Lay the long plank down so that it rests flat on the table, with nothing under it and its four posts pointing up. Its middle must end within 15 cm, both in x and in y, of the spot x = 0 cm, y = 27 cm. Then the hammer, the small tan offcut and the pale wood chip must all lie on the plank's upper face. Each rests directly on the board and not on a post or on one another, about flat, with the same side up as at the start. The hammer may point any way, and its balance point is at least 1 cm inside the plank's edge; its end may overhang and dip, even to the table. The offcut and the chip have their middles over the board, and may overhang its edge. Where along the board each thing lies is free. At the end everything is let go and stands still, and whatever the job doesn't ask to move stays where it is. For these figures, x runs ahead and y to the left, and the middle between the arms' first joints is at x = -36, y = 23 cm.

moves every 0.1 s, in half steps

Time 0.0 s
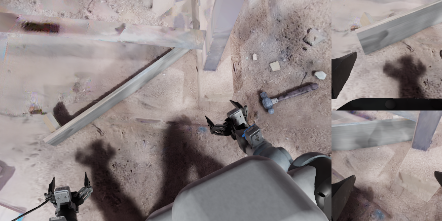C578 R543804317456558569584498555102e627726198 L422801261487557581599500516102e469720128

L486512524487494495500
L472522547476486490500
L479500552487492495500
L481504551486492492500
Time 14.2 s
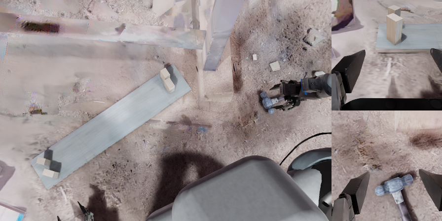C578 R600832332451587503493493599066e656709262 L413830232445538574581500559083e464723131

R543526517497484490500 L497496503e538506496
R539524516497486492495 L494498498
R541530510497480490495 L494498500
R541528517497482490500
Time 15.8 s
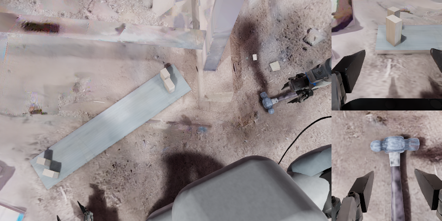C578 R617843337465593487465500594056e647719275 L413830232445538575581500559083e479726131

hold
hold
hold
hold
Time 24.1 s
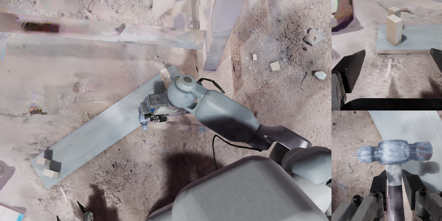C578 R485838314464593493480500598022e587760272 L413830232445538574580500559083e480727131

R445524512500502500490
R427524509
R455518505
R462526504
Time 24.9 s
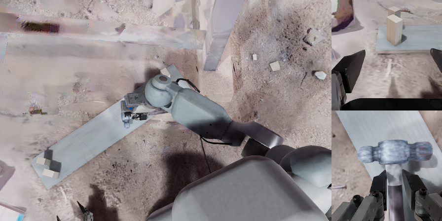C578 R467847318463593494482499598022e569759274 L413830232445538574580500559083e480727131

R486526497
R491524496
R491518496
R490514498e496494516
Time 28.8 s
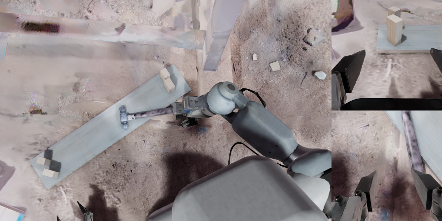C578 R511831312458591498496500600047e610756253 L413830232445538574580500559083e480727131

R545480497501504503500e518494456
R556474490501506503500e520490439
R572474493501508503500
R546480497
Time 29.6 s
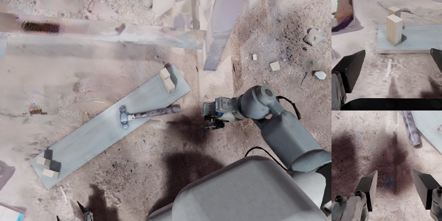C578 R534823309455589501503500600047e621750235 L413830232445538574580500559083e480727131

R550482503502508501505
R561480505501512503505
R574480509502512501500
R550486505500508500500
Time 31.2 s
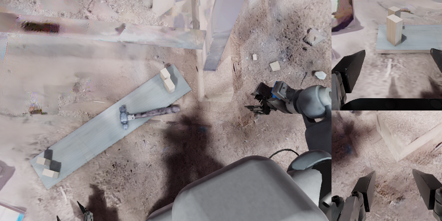C578 R576817327458587524548499588052e623744220 L413830232445538574580500559083e480727131

R559510546502528501505
R552510543502526501500
R552516543500528500500
R552518547501528503500
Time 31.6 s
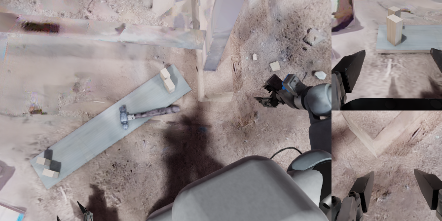C578 R585819335463587532562498578055e620747221 L413830232445538574580500559083e480727131

R546518540501526503500
R547526539502526501500
R545530542502528501500
R544530540499526502500
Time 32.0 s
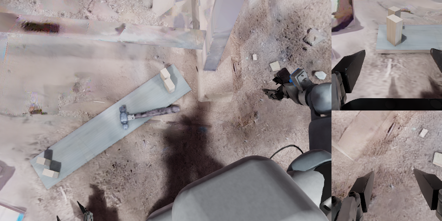C578 R596824344470586540578498563055e613752224 L413830232445538574580500559083e480727131

R540534540499526502500
R541540543501528503500
R536540538501526503500
R541540538501526503505
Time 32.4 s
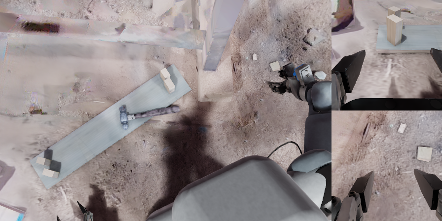C578 R604832353477586546588498547056e606756229 L413830232445538574580500559083e480727131

R540542540501526503505
R535542536499524502500
R519526523499514502500
R517520518502512501500
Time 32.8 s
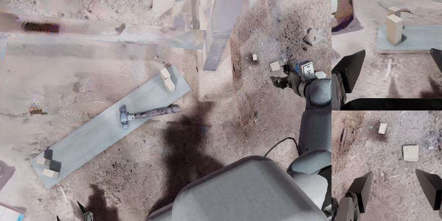C578 R610838359483585549594499535060e601759235 L413830232445538574580500559083e480727131

R520520519502514501500
R517520518499512502500e498502516
R515516517500510500500e505500515
R513514510500508500500
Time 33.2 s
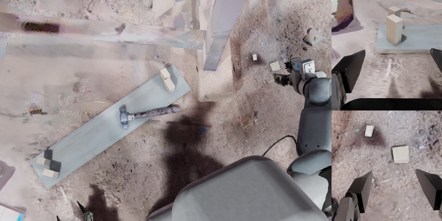C578 R613842362487585551596499527060e600760238 L413830232445538574580500559083e480727131

R506512507
R509510510500506500500
R511508511500506500500
R509508510502506501500
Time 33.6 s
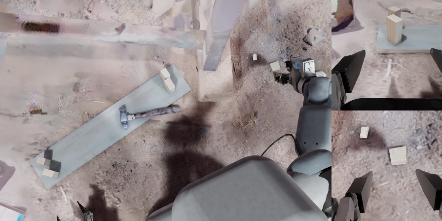C578 R615844364488585551597499523060e599760240 L413830232445538574580500559083e480727131

R509508506
R503504503e508498501
Re509498499
hold
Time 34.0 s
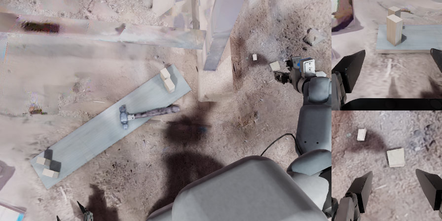C578 R615844365488585552598500522060e599760241 L413830232445538574580500559083e480727131

R502502496
R502502496
hold
hold
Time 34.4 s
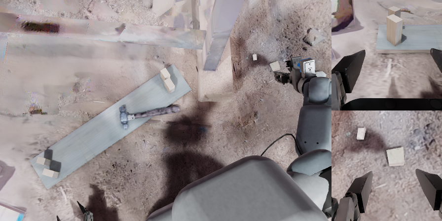C578 R615845365489585552597500522060e599760241 L413830232445538574580500559083e480727131

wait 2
Re526492495
Re555482492
Re570474492
Re571470494
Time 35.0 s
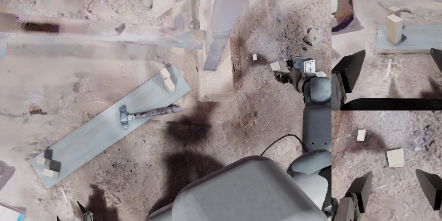C578 R615844365488584553598500522060e608757239 L413830232445538574580500559083e480727131

R502504496e576466499
R505504493e581460503
R504506491e584454506
R500508489e586450511
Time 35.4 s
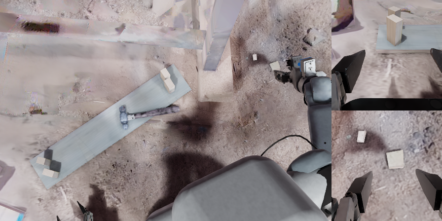C578 R615844366488584553597500523060e620751240 L413830232445538574580500559083e480727131

R500508489e586446518
R502508490e583442523
R505508489e579440528
R505508489e575438533
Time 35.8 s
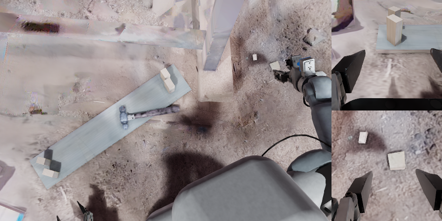C578 R614844366488584553597500523060e631743243 L413830232445538574580500559083e480727131

R505508487496504500500e571436538
R507508488e567434542
R508506490e563432547
R508506490e559432552
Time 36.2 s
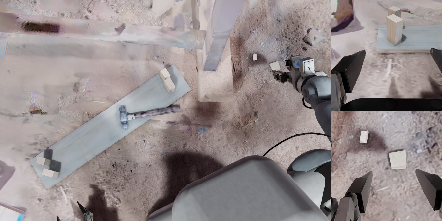C578 R614844366487584552597500523060e641734250 L413830232445538574580500559083e480727131

R511506489e553430556
R513506490e547430560
R512504492e541430564
R513504495e535430568
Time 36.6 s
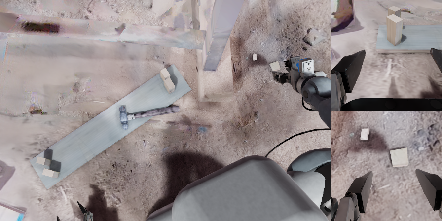C578 R613845365487585552597501523060e648724259 L413830232445538574580500559083e480727131

R514500497e529430572
R517502494e524430574
R519502495e518430577
R521502496e512432576
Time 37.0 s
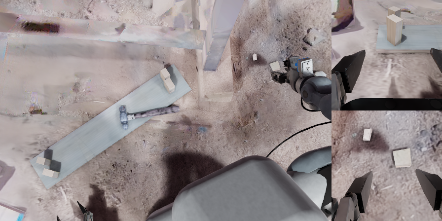C578 R612845365486585552597501523060e651715270 L413830232445538574580500559083e480727131

R526500495e505434578
R528498496e501434578
R528498496e495434582
R527496498
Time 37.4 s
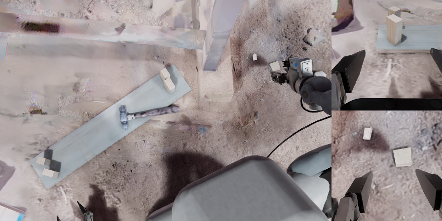C578 R612845365487585551597501524060e651709278 L413830232445538574580500559083e480727131

R527496498
R527496498e497460544
R524496499e495462543
R530494501
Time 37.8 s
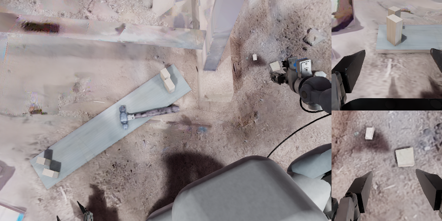C578 R611846365486585551597502524060e650707282 L413830232445538574580500559083e480727131

R535494499500506496500
R535494499502506496500
R524496499
R515500495
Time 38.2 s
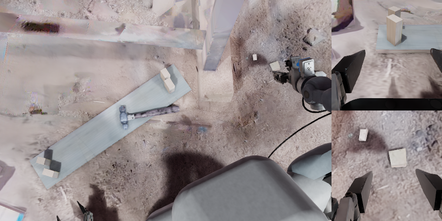C578 R614845365488585552598500522060e650705283 L413830232445538574580500559083e480727131

R510502496
R505500498
R505500498
hold
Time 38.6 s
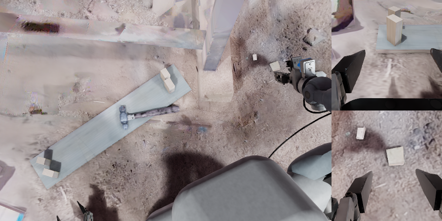C578 R615845365489585552598500522060e650705284 L413830232445538574580500559083e480727131

hold
hold
R501524520500496500500
R502546538500492500500
R508548540501492498500
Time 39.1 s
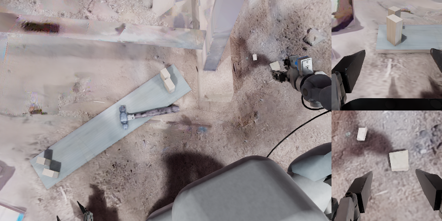C578 R614850369486585551597501526060e647710285 L413830232445538574580500559083e480727131

R512548539
R508554540
R503538525498500499500
R510518513
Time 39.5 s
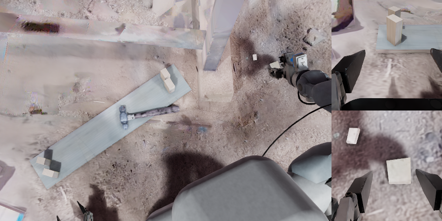C578 R614858375485585551596500527060e641720287 L413830232445538574580500559083e480727131

R511510511
R500514506
R498514504
R503508503500500500460
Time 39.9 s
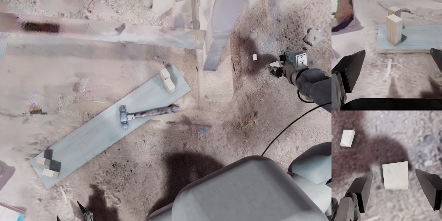C578 R614860376486585551596500527055e639721287 L413830232445538574580500559083e480727131

R502504501500500500460
R503502499501500498460
R500502500501498498469
R499502497500498500471
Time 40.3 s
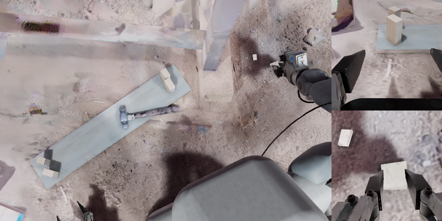C578 R615860376486585551596500527030e639722287 L413830232445538574580500559083e480727131

R498502499500500500471
R501500498500500500471
R501488498
R500476500
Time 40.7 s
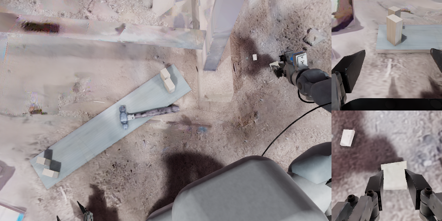C578 R615859376486585551596500528030e640720287 L413830232445538574580500559083e480727131

R500452500
R498434499
R494454500
R490484498
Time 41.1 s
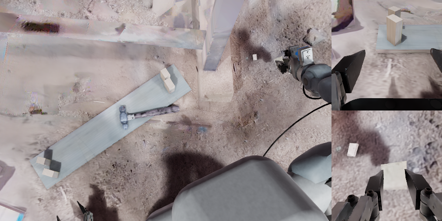C578 R615850377486585551596499527030e645713287 L413830232445538574580500559083e480727131

R492502493
R500502496
R499502497
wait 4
R466472478
R433444458500496500490
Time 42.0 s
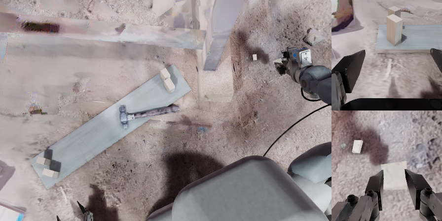C578 R612847374487585551596499527030e647710286 L413830232445538574580500559083e480727131

R404428450499492502490
R402426449499492502490
R403426447501492503490
R405426448500494504490
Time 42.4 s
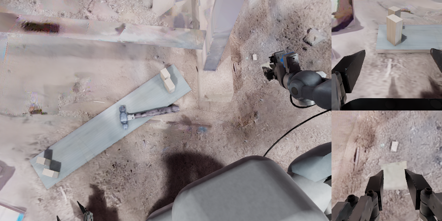C578 R595833364485585550595499531030e651699286 L413830232445538574580500559083e480727131

R405428446498494504490
R406426449499494502490
R405428448501494503490
R402428449501492503490
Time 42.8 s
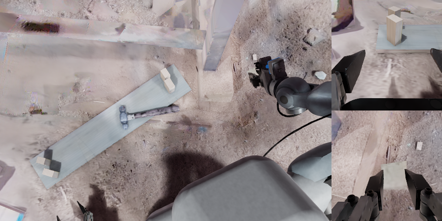C578 R580821354483585550594499533030e652694286 L413830232445538574580500559083e480727131

R414446456501494503490
R426460465501494503490
R432468466
R453474479
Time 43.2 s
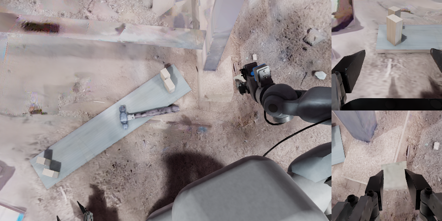C578 R565812345481585549593499537030e651697287 L413830232445538574580500559083e480727131

R451482478
R445486476502496501490
R427482466501494503490
R453486479
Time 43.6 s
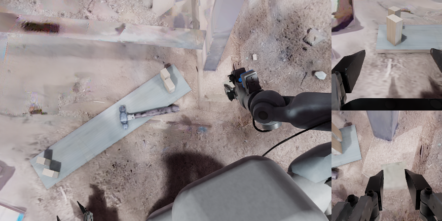C578 R555810339480585548592500538030e649704287 L413830232445538574580500559083e480727131

R451492478
R443498475500498500490
R428498464499494502490
R454496481
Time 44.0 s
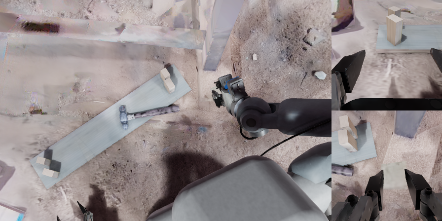C578 R544810334479585548592500540030e644714287 L413830232445538574580500559083e480727131

R452502485
R441508487
R428512481502496501490
R456508491
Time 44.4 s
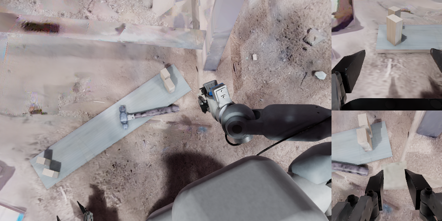C578 R532811329478585548591500542030e636725287 L413830232445538574580500559083e480727131

R458514498
R445522502501498498490
R430526497
R457518504502498501490
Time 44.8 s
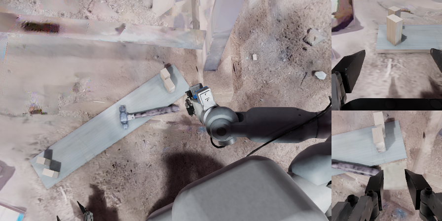C578 R521815328477585547590500544030e627734288 L413830232445538574580500559083e480727131

R459522509
R452532513503498499490
R436536513
R462526513
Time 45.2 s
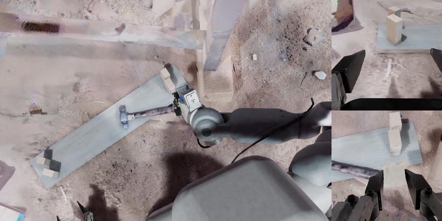C578 R510821329476585547589501545030e618741289 L413830232445538574580500559083e480727131

R464526515501498498490
R452534517
R439538518500498500490
R465528518
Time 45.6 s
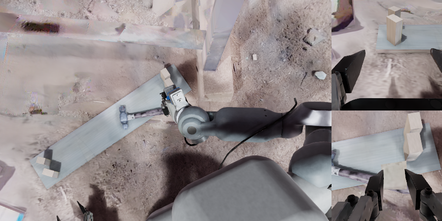C578 R500827330475585546588501547030e608746289 L413830232445538574580500559083e480727131

R466528519503498499490
R454536518
R439540516501498498490
R463528517
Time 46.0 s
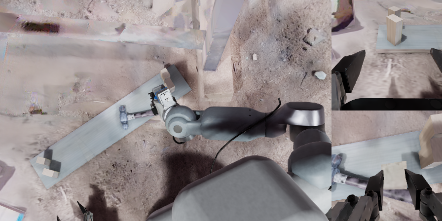C578 R491833332474585545588501548030e599749290 L413830232445538574580500559083e480727131

R464528520503498499490
R454536518
R443540518501498498490
R465526518
